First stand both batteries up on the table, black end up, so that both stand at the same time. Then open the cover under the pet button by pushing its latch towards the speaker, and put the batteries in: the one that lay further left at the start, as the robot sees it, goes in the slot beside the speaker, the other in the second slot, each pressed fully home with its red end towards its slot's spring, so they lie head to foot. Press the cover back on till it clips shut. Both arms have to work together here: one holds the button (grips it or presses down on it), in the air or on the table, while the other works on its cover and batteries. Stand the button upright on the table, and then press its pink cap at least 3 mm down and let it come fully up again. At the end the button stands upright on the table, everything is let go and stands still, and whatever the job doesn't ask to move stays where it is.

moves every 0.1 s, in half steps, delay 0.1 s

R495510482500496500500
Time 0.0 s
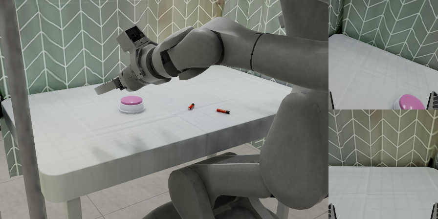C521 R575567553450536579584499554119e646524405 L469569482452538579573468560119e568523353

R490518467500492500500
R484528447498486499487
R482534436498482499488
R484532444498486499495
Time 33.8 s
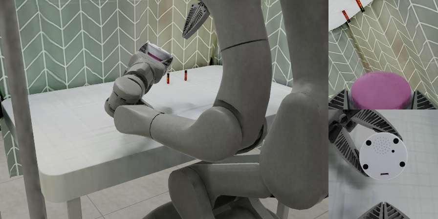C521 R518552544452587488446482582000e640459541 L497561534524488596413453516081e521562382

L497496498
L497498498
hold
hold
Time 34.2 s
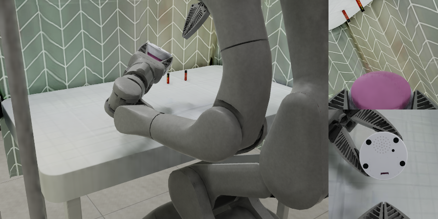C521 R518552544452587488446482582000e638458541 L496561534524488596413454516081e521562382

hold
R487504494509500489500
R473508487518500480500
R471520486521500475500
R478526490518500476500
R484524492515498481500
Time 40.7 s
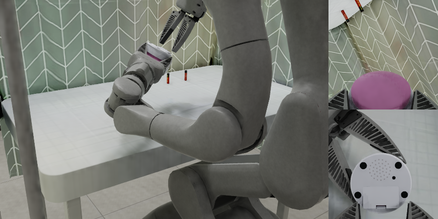C521 R504558538452587489443478579059e625460546 L496561533523488596413454515081e521562382

hold
hold
hold
hold
hold
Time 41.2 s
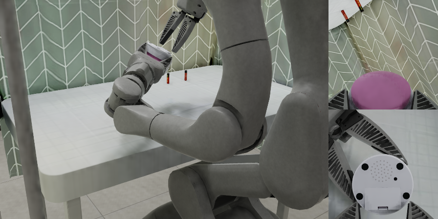C521 R504558537451587488443478579059e626461546 L496561533523488596413454515081e521562382

hold
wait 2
R497504498
R495508497
R493508496
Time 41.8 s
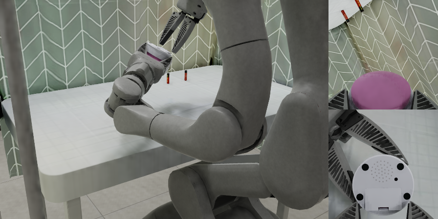C521 R504559537451586488443479579059e625462546 L496561533523488596413454515080e521562382

R492508497
R492506497
R494504498
R494502498
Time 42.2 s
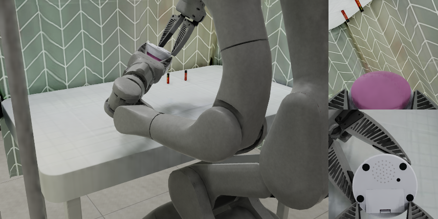C521 R503561537452587488443479579059e624462546 L496561533523488596413454515080e521562382

R494498498
R494496498
R496496499500498500460
R496496499500498500460
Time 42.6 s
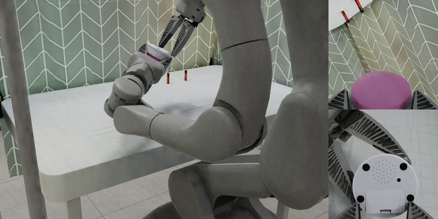C521 R503561537452587488443479579053e624462546 L496561533523488597413454515080e521562382

R494496498500498500460 L503496499
R498498496500498500460
R497498498500498500460
R497496498
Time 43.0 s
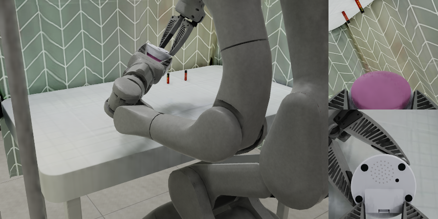C521 R503561537452587488443480579046e623461546 L496561533523488597413454516080e521562382

R497496498
R497496498
R497496498
R497496498
R497496498
R497496498
R497496498
R497496498
R497496498
R497496498
R497496498
R497496498
R498496499505500496490
R501496498509502489490
R504494501508502488490
R505494503507502490490
R512492508504502493490
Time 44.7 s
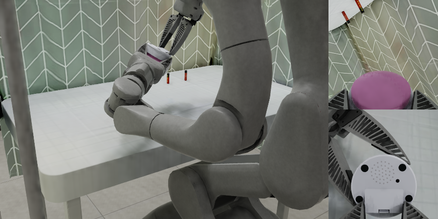C521 R503561537457590492443480579046e619459546 L496561533523488597413454516080e521562382

R517490511
R513492509
R512494510 L499504502
R515494510 L499504502
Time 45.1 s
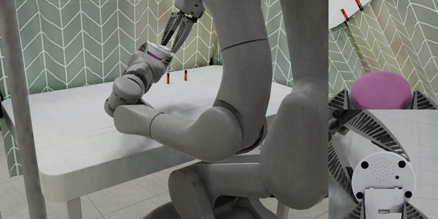C521 R505559537458590493443480579046e619457545 L496560533524487596413454515080e521562382

R517492511 L499504502
R515492510
R514494511
R514494511
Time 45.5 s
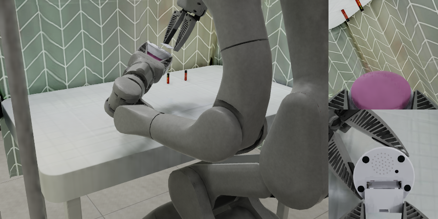C521 R507558539458591493443480579046e622457545 L496561533524488596413454515080e521562382

R510494507
R507496504
R505500503e506508502
R505500503
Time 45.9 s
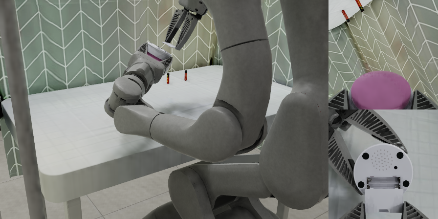C521 R508557540458591493443479579046e623457545 L496561533524488596413454515080e521562382

R503500502
R503500502
R502500504
hold
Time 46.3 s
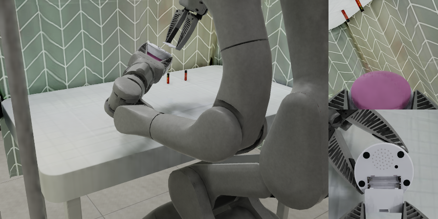C521 R508557540458591493443480579046e623457545 L496561533524488596413454515080e521562382

hold
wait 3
R513510509
R527520517
R543534518500498493490
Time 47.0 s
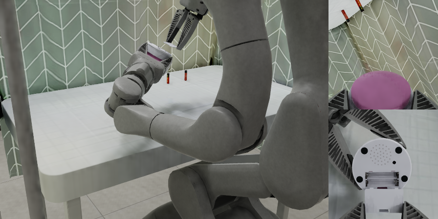C521 R511559542459591494443479579046e624458545 L496561533524488596413454515080e521562382

R550540516500496488490
R538532511501496491490
R538532511501498491490
R549540513502496489490e515520503
